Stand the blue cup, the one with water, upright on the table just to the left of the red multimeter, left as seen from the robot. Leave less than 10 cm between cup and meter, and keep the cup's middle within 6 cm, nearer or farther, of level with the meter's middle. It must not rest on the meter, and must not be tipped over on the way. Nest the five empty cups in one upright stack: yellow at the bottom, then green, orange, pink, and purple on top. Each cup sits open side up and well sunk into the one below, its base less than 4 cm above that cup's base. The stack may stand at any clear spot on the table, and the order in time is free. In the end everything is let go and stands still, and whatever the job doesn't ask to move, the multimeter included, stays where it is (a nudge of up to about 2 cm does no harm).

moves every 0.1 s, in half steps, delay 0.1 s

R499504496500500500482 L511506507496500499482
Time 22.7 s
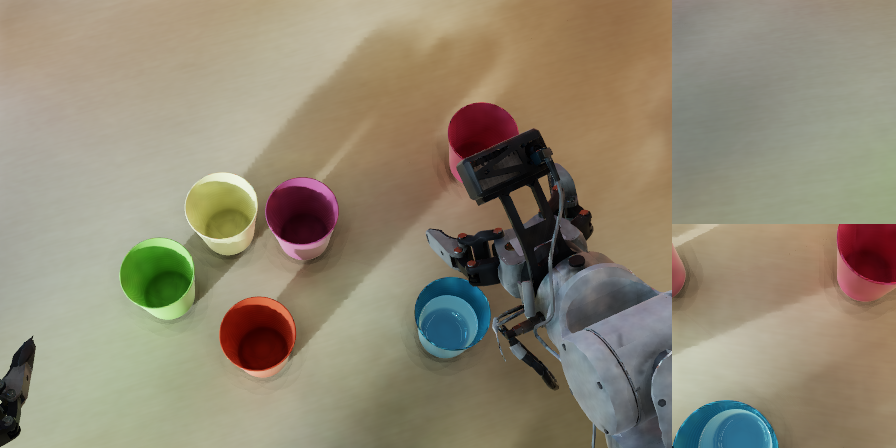C570 R534712333466558574590498543121e586706222 L417705298485526595599503515120e443699161

R496510491500500500482 L521514514494500500482
R494516484498500499489 L540522528488502499489
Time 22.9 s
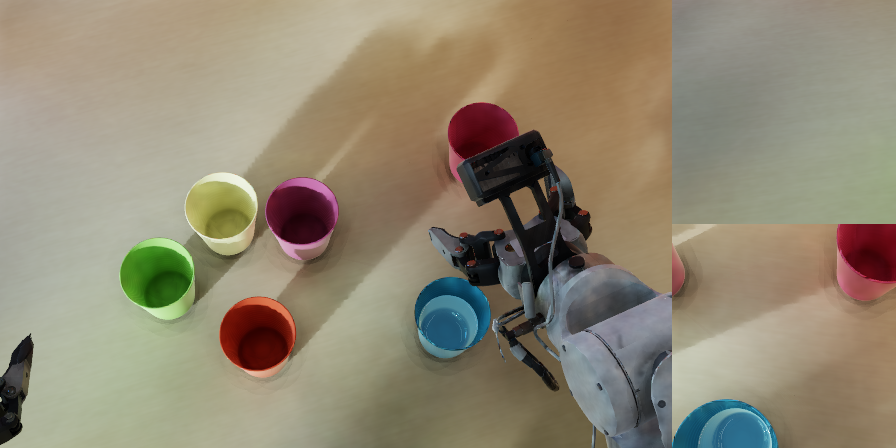C570 R534713333466558574590498543109e586706221 L418706299485527595599503515109e443699162

R493518481 L553530535482504497500
R492522477498502499500 L559528541482504497500
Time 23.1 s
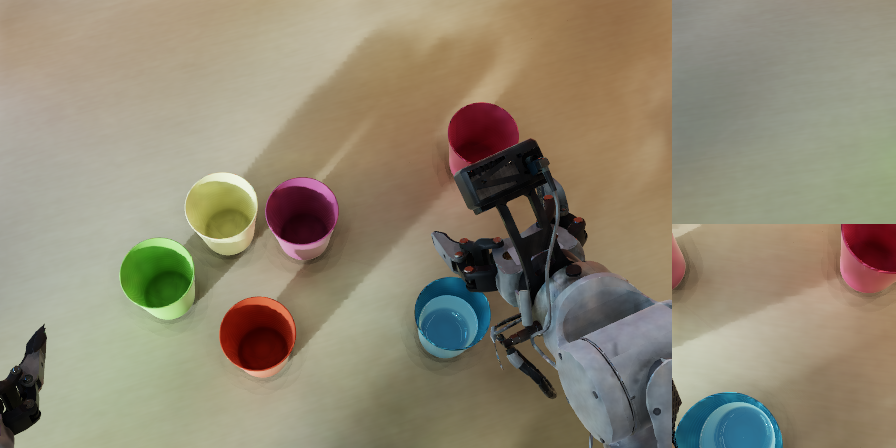C570 R533714331466559573590498543103e586706219 L422709301485533593599504514103e444700165

R489526472496502499500 L559530541480504497500
R486530469494500500500 L559528541479504494500
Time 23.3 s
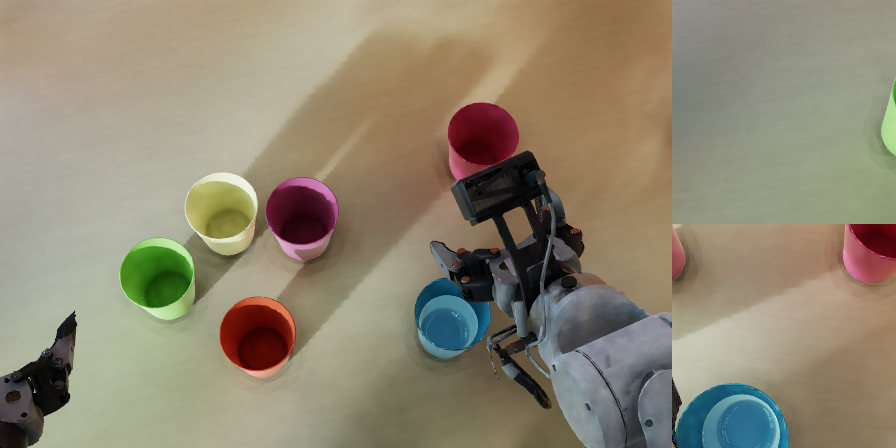C570 R533716329467560573591498542103e586706217 L427713305487540591599504513103e445702170

R489528472 L557528541478504496500
R489528472496502501500 L557528541478504496500
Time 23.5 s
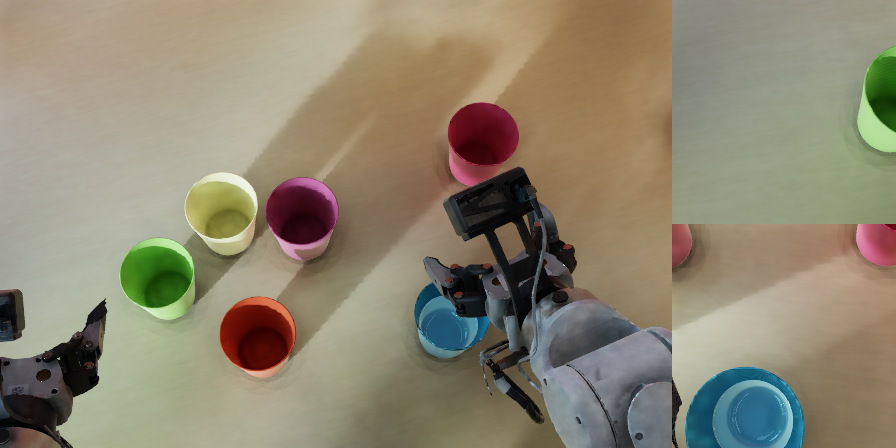C570 R532719326468561572591498542103e586706215 L433717309488548587599503512103e446703177

R490530470 L557528541478504496500
R488528470496502499500 L557526541478504496500
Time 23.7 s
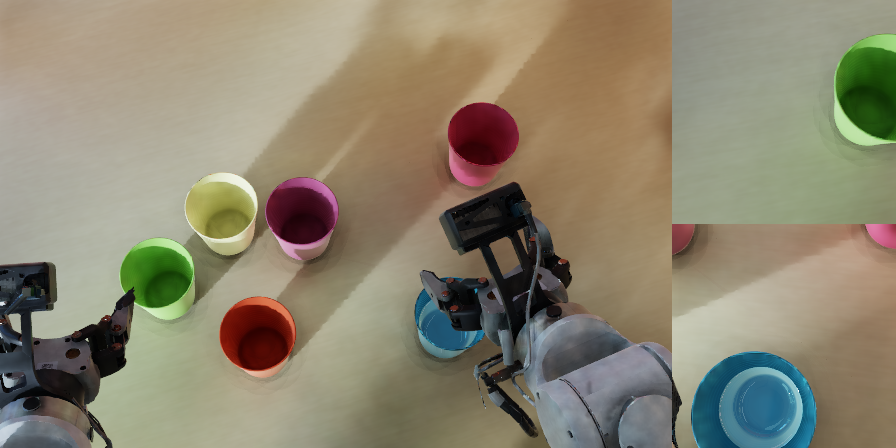C570 R531722324468562572591499541103e586706212 L438720313490556582599503511103e447704184

R489528472 L554524538481502495500
R491516481 L536514527490502497500
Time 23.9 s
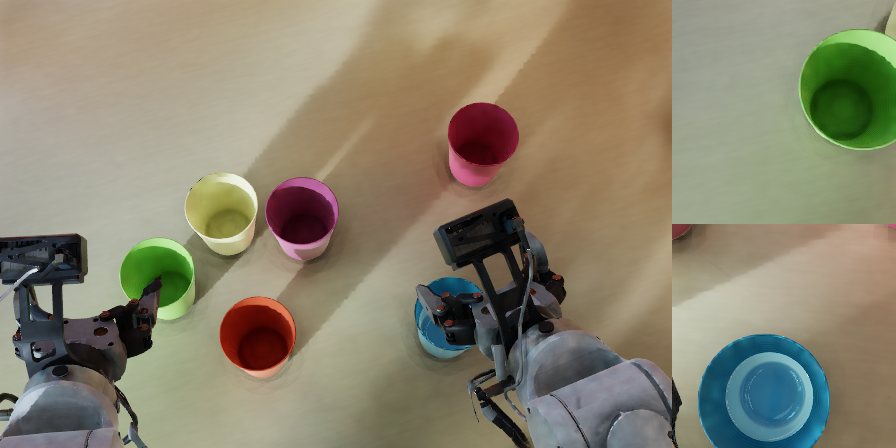C570 R530725321469563572592499540103e586705209 L444723316491562578600502510103e449704190

R495512486 L530512521492502498500
R494510490498500501500 L528518518490500499500
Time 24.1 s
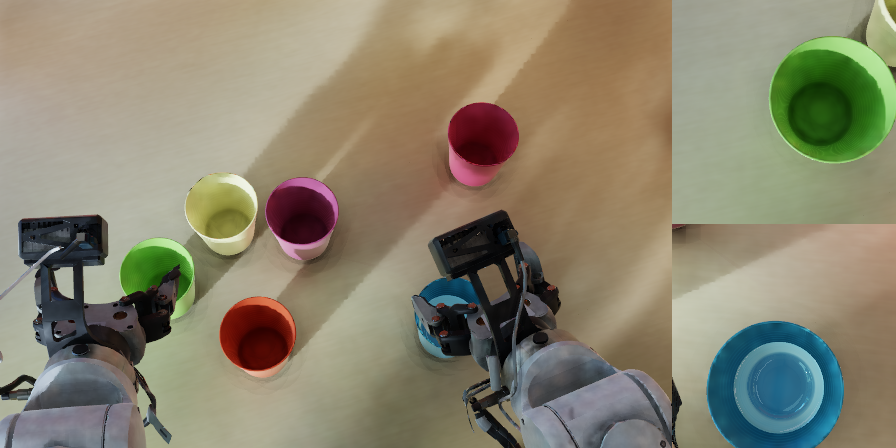C570 R530726320469563571591499540103e586705208 L446724318492564576600501509103e450703194

R494510490 L528514520492502500500
R496508491 L524510517492502498500
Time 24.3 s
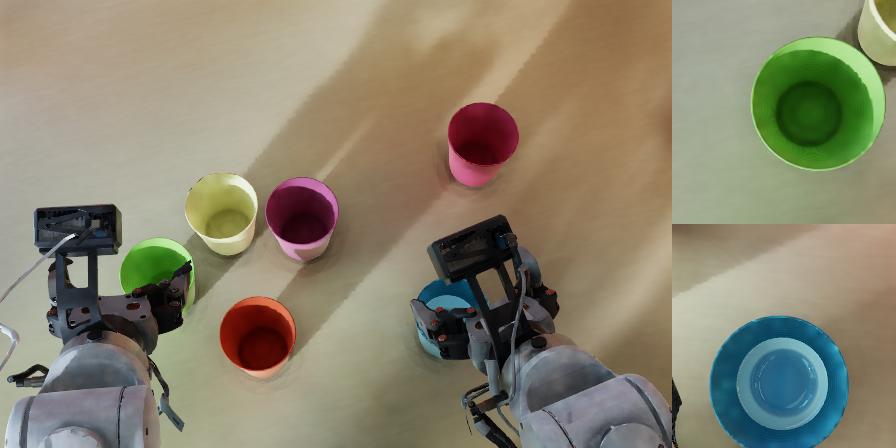C570 R530727319469563571591499540103e586705207 L449726320492567574600501509103e451703197

R496508493 L518508511494500498500
R495506495 L516506511
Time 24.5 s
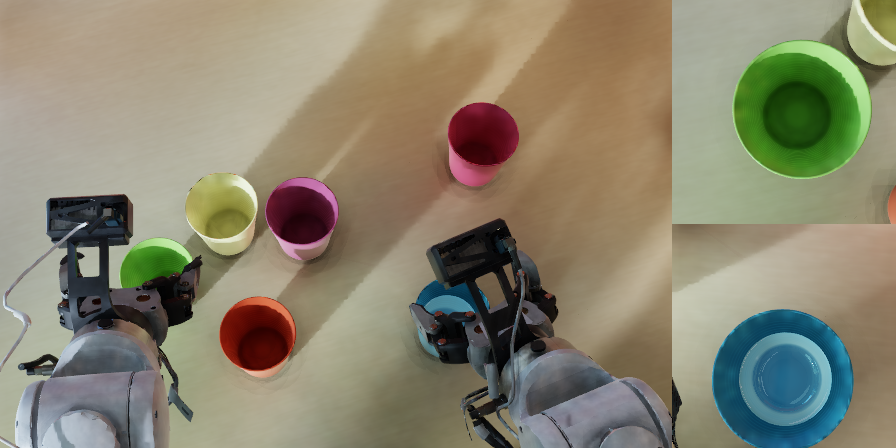C570 R529728318469563571591500540103e586705206 L451727322493569572600501509103e452702200

R497506495 L512508508496502499500
R498508493 L512506508
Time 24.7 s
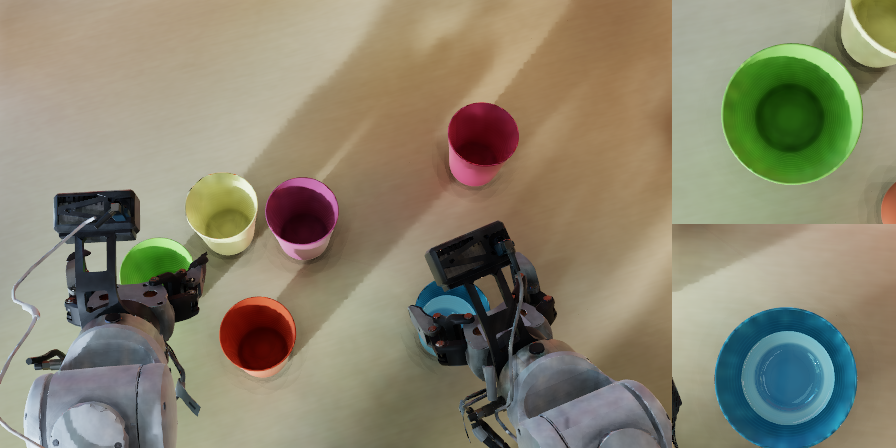C570 R529728318469563571591500540103e586705206 L453728323493570571600501509103e453702201

R498508493498502499500 L512504508496500499500
R496508493 L514506508
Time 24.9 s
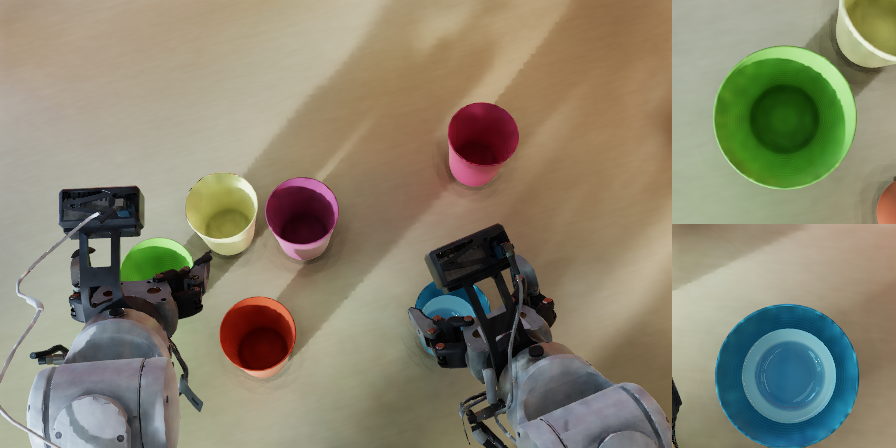C570 R529729317469563571591500540103e586705205 L453729323494571570600500508103e453702202

R495506495 L512504508
R497504497 L508502502
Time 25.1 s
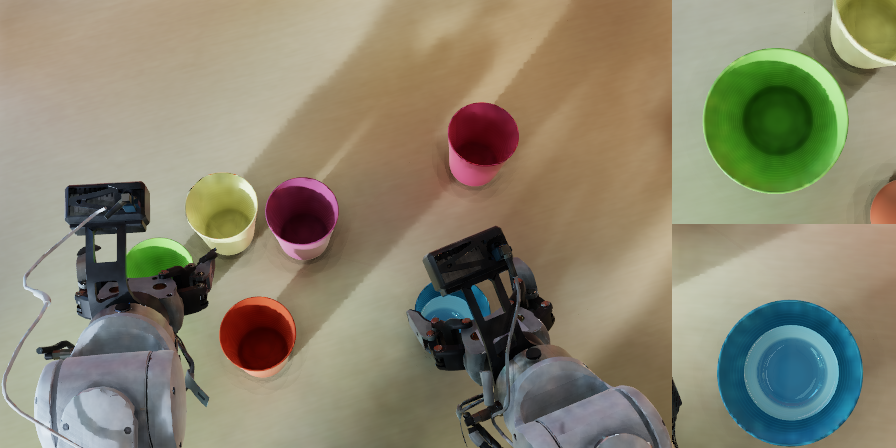C570 R529729317470564571592500540103e586705205 L454729324494572569600500509103e453702203

hold
hold
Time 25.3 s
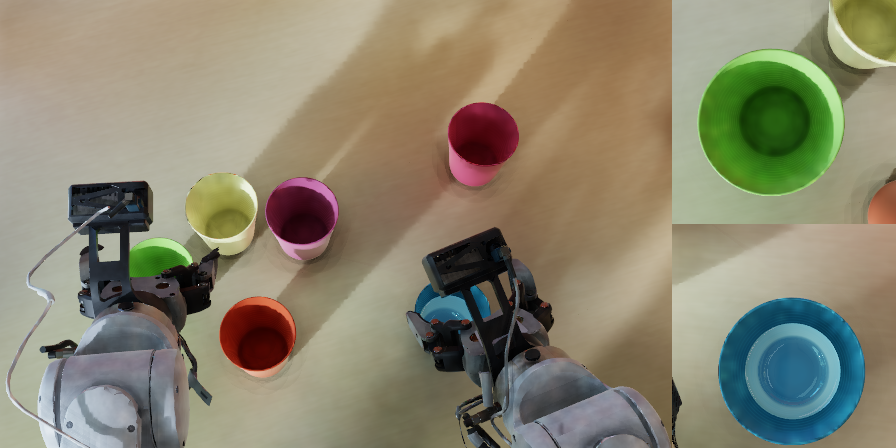C570 R529730316470564571592500540103e586705205 L455730324494572569600500508103e454702204

hold
R494514500 L496510507
R491526504 L490522514
R491548502 L489546509
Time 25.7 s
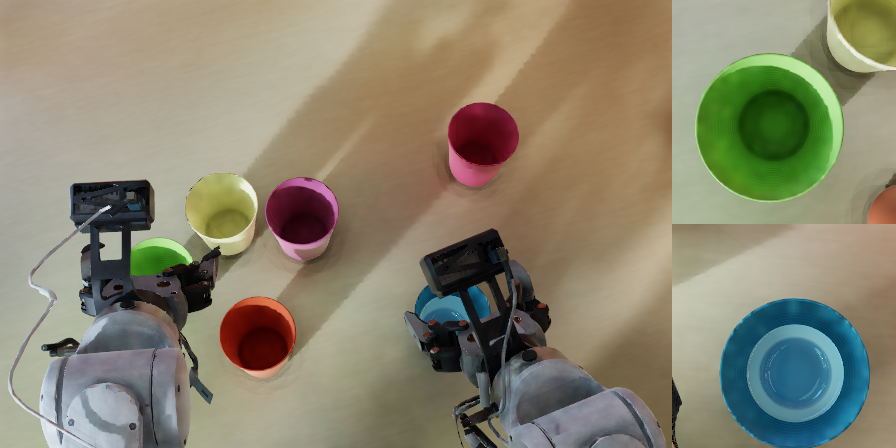C570 R528731317470564571592500540103e585705205 L455731325494572570600500508103e453701204

R493562502 L488562505
R497554497 L492556498
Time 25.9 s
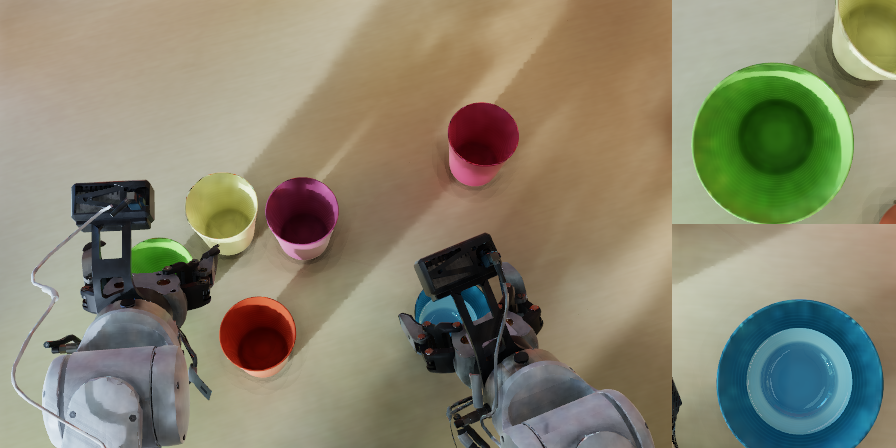C570 R527734317469563571592500540103e585705205 L454734327494571570600500508103e453701204

R499538496 L495542496
R501518498498500499462 L496520499498500499462
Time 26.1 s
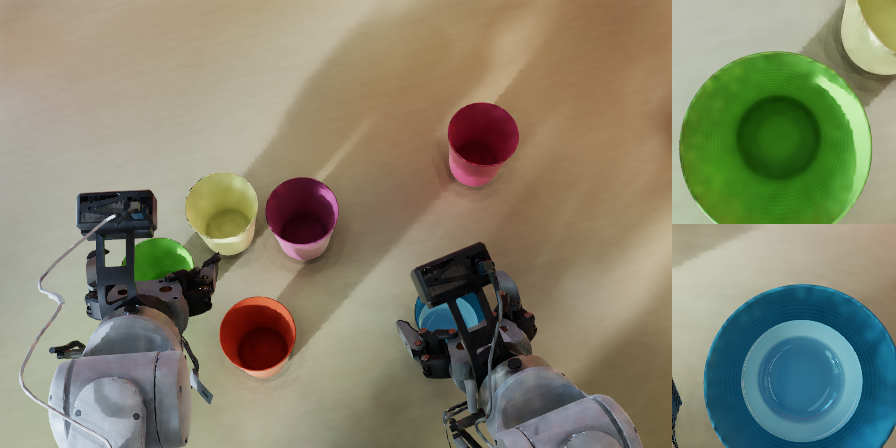C570 R527741317470564571592500540103e585705204 L454740327494571570600500508103e453701204

R501508498498500499462 L497510497498500499462
R498500499500498500476 L496502499498500499476
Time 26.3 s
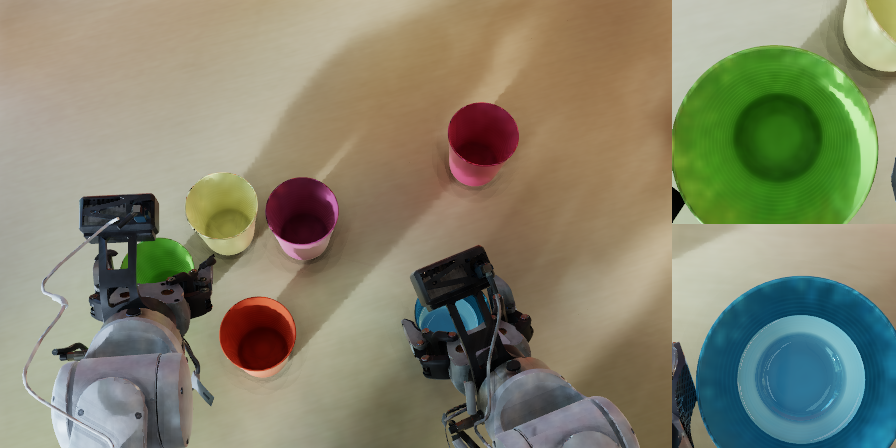C570 R527743317470564570592500539087e585705204 L454742327494572569600500508086e453701204

R498500499500498500482 L496502499500500500484
R500490500500500500482 L496490499500500500484
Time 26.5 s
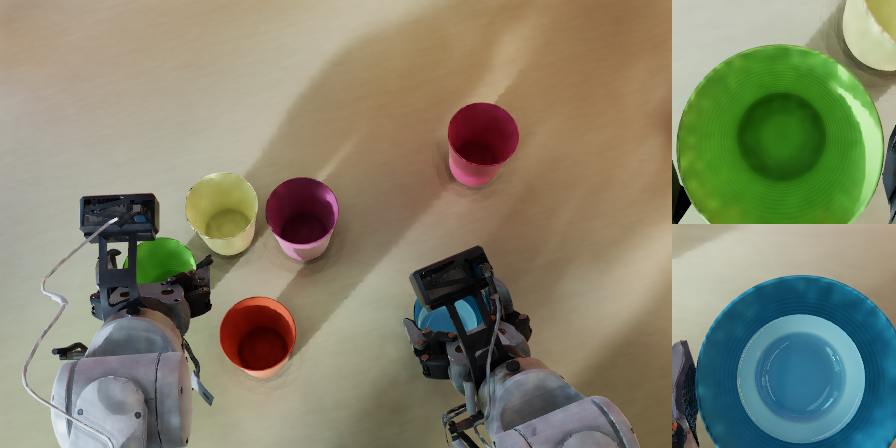C570 R527743317470564570592500540085e585705204 L454742327494572569600500508083e453701204

R499480502500500500482 L496478499500500500484e487500503
R509458513 L497460503e486498506
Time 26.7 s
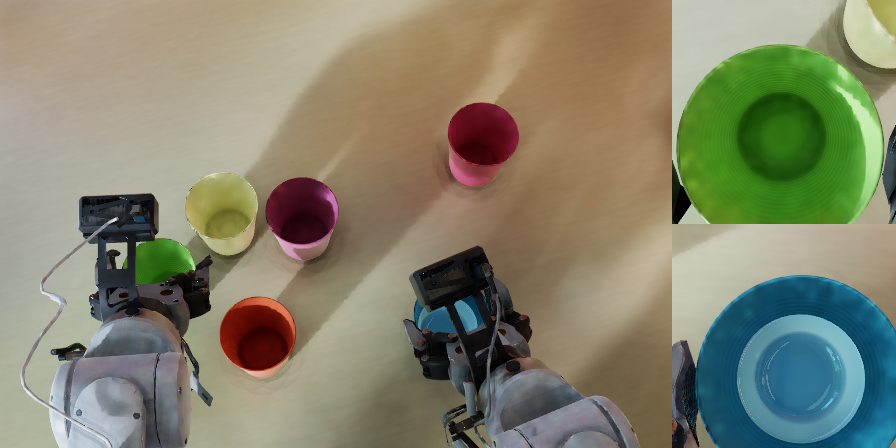C570 R527742317470565570592500540085e585705204 L454741326495572569600500508083e453701204

R518440526502502501490 L501450504
R531432544504506501490 L505442505
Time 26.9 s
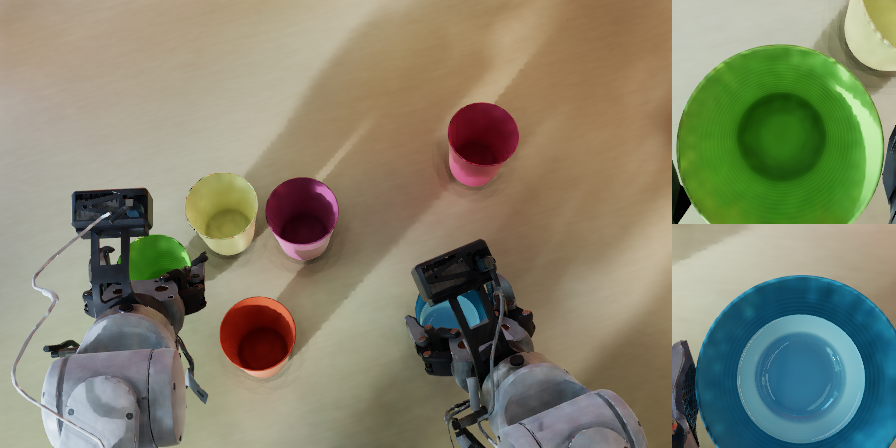C570 R528738318470566569592500540085e585705206 L453737326494572569600500508083e451701204

R539432554504508501490 L503440505
R546434560504508499490 L505438505
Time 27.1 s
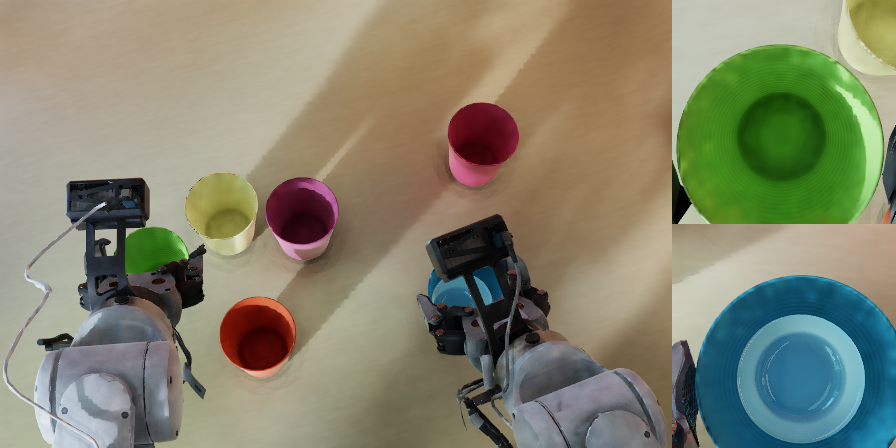C570 R531732322471565570593501538085e585706209 L453732326494573569600500508083e451701206

R545434562504506499490 L505438505
R545434562502506501490 L505440505502502501490
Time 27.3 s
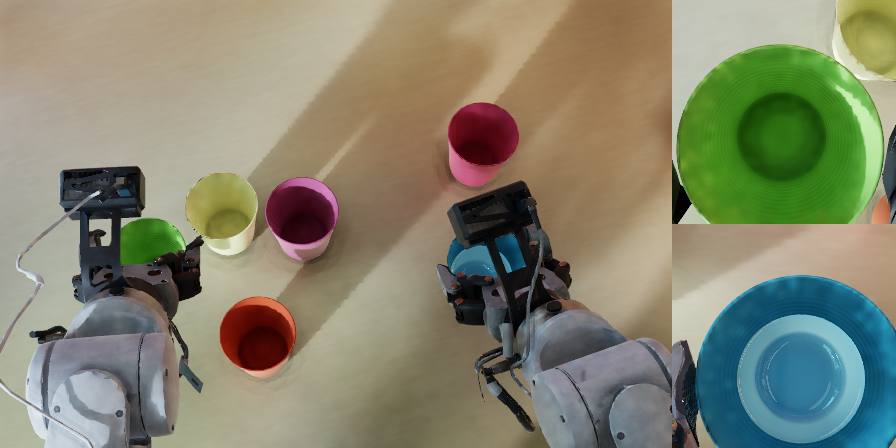C570 R535726327473565571593500536085e585706214 L454726326494573569600500508083e451701207

R546434560502508501490 L504442507
R536450549504506499490 L504452507
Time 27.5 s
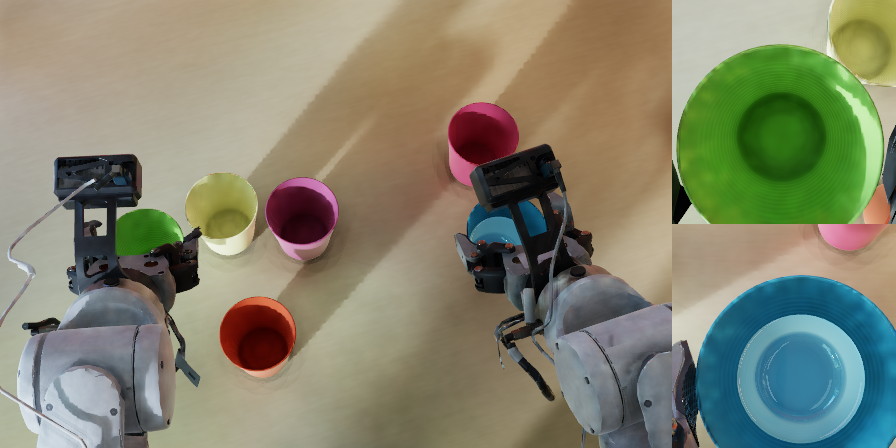C570 R540720333474565571594501533085e585707220 L454720327495573569600500507083e451700209

R527466537 L503462505
R516484517 L501478502
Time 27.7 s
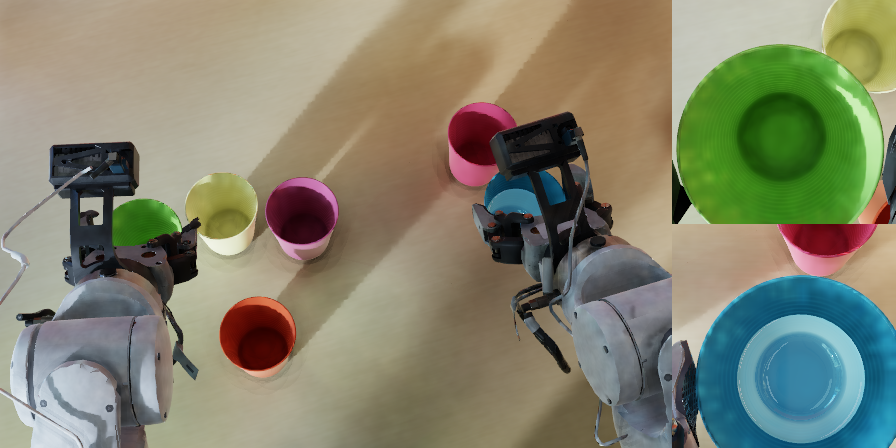C570 R543716337476565572595500532085e585707225 L454716327495572569600500507083e451699211

R508490508 L501490502
hold
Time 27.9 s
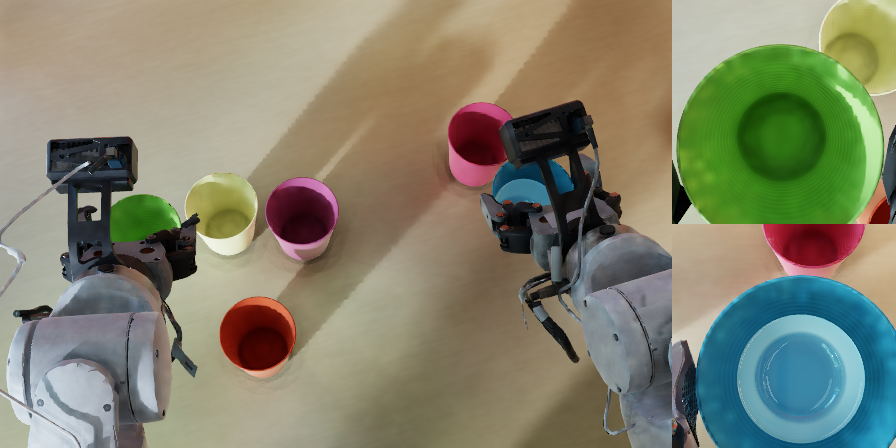C570 R544715339476564573595500532085e585707226 L454715327495572569600500507083e451699211

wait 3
R506498508 L510498509500504500490
R513500514 L517500519
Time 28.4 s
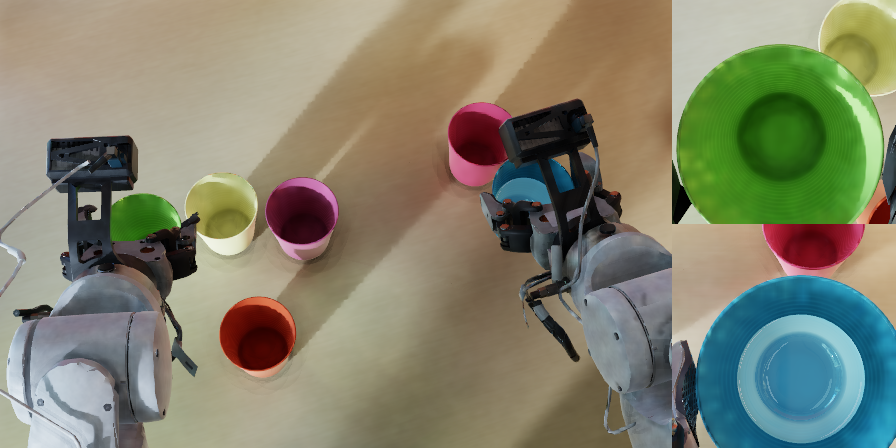C570 R544715339476564573595500532085e585707227 L454714328495572569600500507083e451699212

R527500530500502500490 L532500536500506500490
R536498543 L541500547500508500490
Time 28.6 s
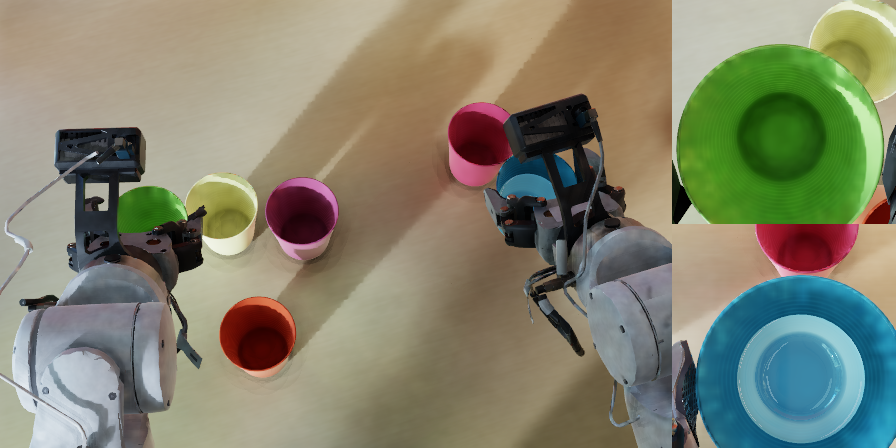C570 R546715341476565572595500532085e585706228 L457714330496572569600500505083e452698214

R543496553502504501490 L546500550500510500490
R547496556 L546504550498512499490e494474546
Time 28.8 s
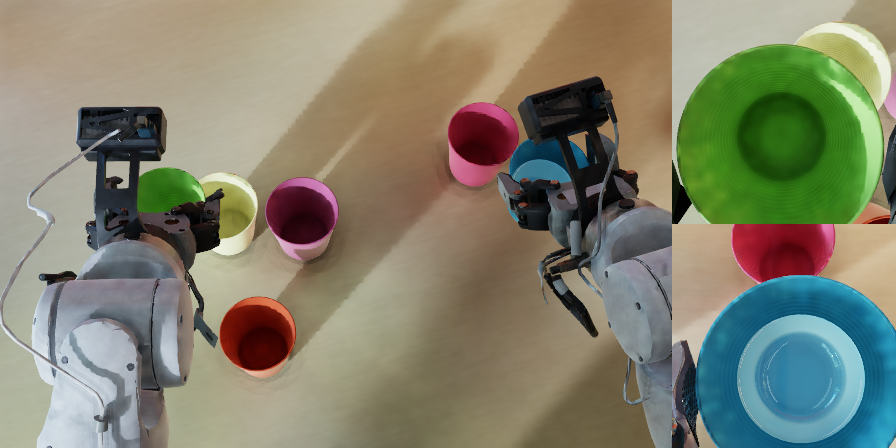C570 R550715345476565573595500531085e586706231 L461714335498572569600500502083e452696218

R548496559500504500490 L542520545500512500490e487478538
R548496559 L528532541501510502490
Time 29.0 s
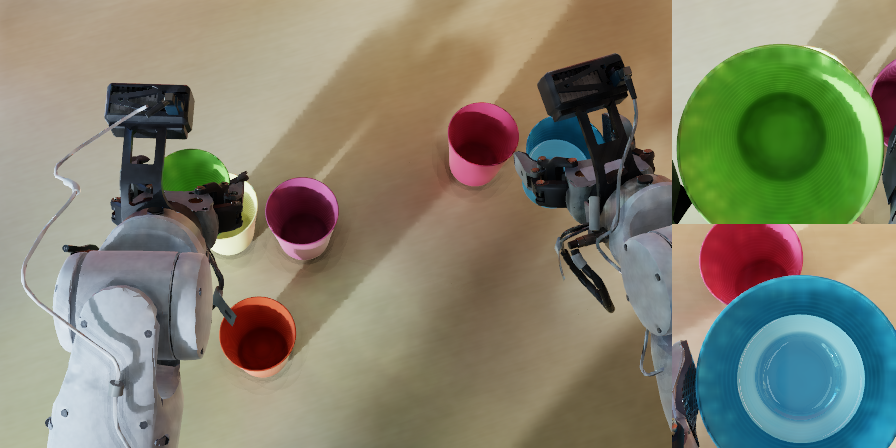C570 R554715351477565573595500531085e587705235 L466715340502572570600500498083e452694222

R546496558502504501490e519482543 L517556521498508501490
R547496556 L510564509498508499490
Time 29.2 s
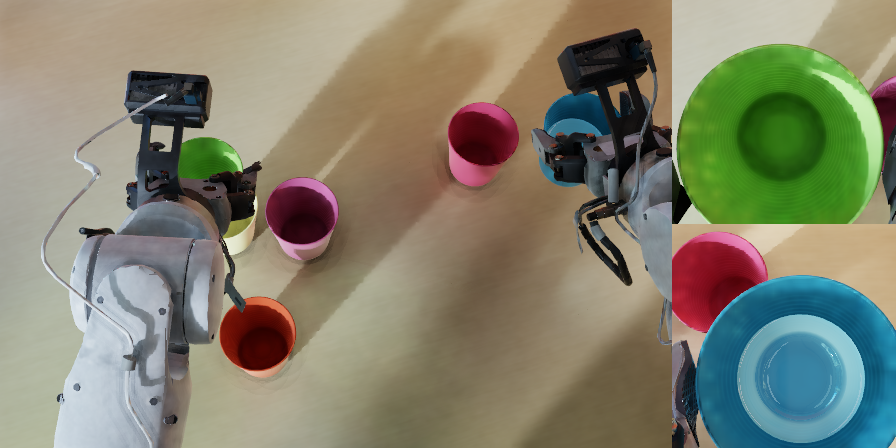C570 R559715357477565573596500530085e588703240 L468719344504572570600500494082e452692224

R547498556501504498490 L502568499
R547496556 L497568495
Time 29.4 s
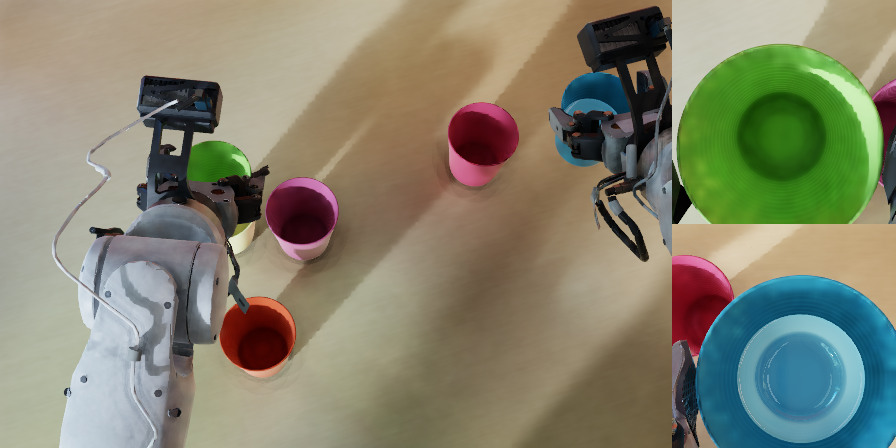C570 R563715362478565573596500529085e590701244 L469724345506571570600500492082e452692224

R547496556500504500490 L499556496e487502496
R548498559 L501546496e484500498
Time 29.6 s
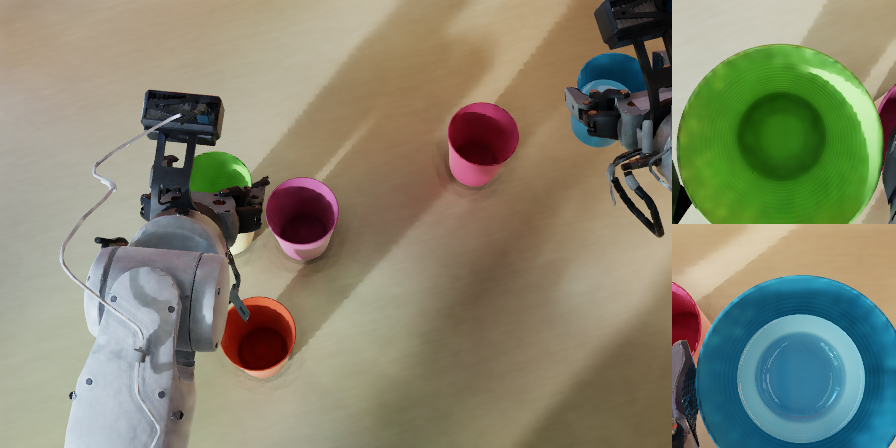C570 R568715368479565573596500528085e591700248 L469731345506572569600500492082e451693224

R540516550502504501490 L496530499
R534534543 L498520499
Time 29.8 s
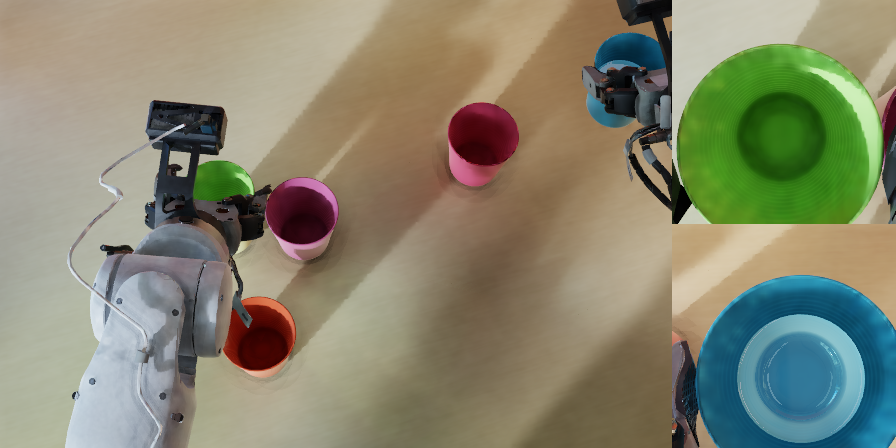C570 R572716374480564574596500527085e591698252 L469734345506572569600500491082e450693223

R519558522498504499490 L498510499500500500521
R508568508 L501506498500500500521
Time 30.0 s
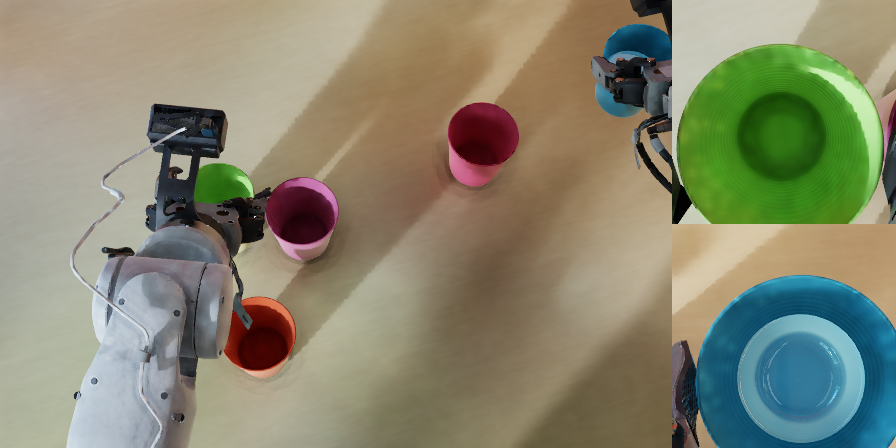C570 R575718377480564574597500526085e591697254 L469736345506572569600500491082e450693223

R496572499 L501504498500500500515
R495574495
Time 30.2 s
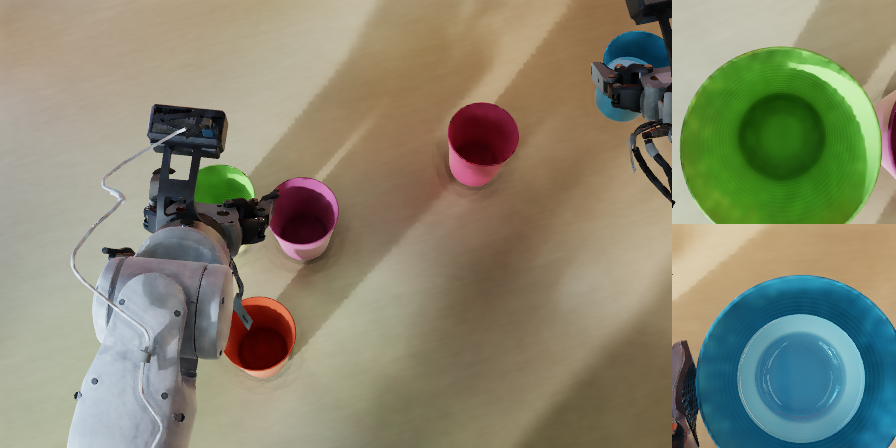C570 R577726378482564575597499524085e591697254 L469736345506572569600500491101e450693223

R497564497 L498492499
R497556497 L498482499
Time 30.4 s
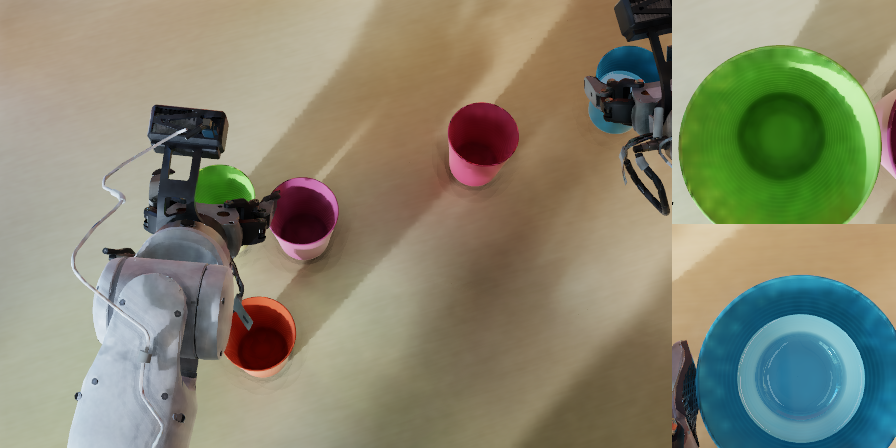C570 R577733378482564575597500524085e590698253 L469736345506572569600500491102e450693223

R497544497 L503468490e484500498
R495538496 L505462483500502500500e482504491
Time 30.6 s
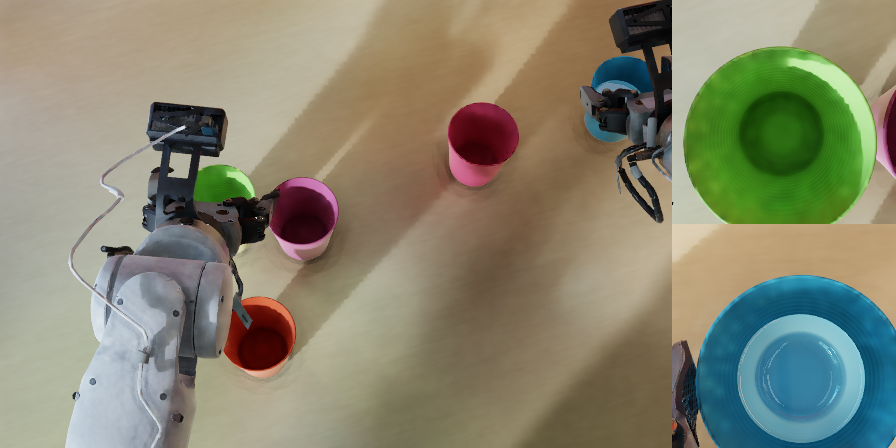C570 R577737378482564575597500524085e590698253 L469734344506572569600500491102e450693223

R494524498 L509464474504506501500
R494516498 L513472466504506499500
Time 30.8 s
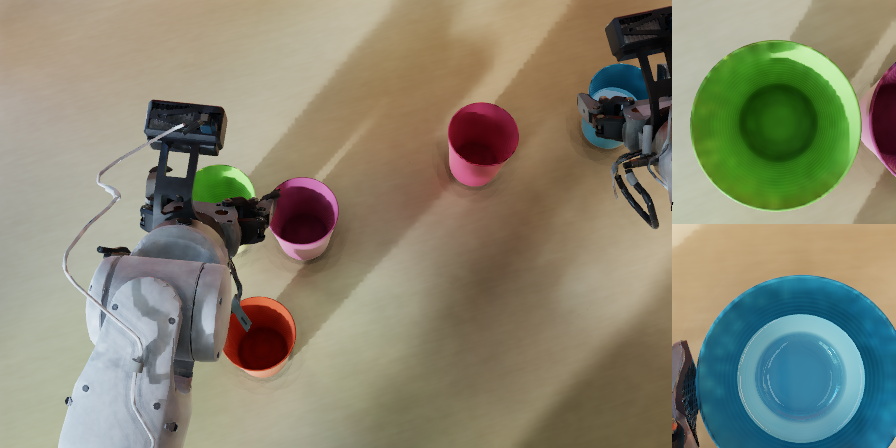C570 R577740378482564574597500524085e589698252 L470730343506572569600500491102e448693223

R496506499502500501519 L515492454502506501500
R496502499502500501519 L516502450504506501500
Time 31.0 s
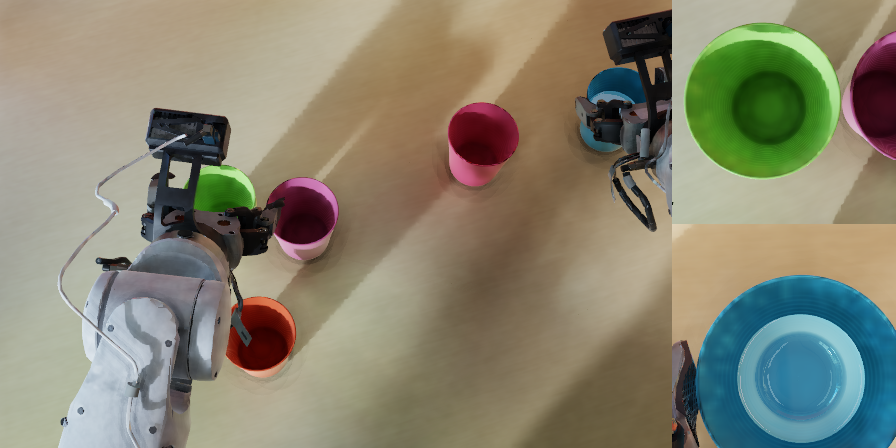C570 R576742378482564574597500524086e589698252 L471727338508571570599500488102e447696218

R496502499500500500514 L519508447504506499500
L519508447504508499500
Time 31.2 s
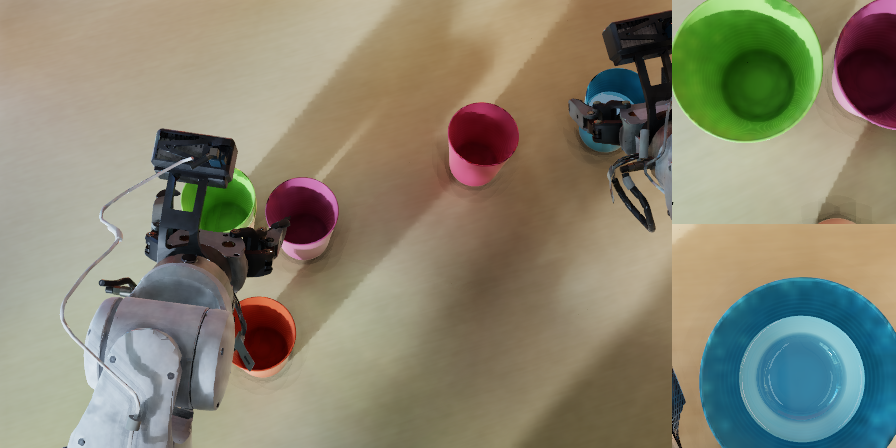C570 R576742378482564575597500524101e589698252 L473727333510570571599500486102e446698214

R498492499 L519508447504508499500
R498482499 L517508447504506499500
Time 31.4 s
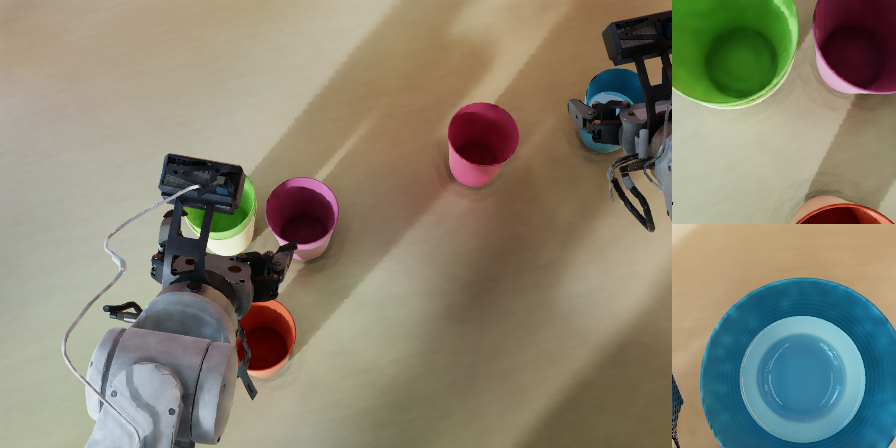C570 R576742378482564575597500524102e589698252 L475727330511569572599500484102e445699210

R501456496 L519508447504508499500
R504442493 L517508453504506499500
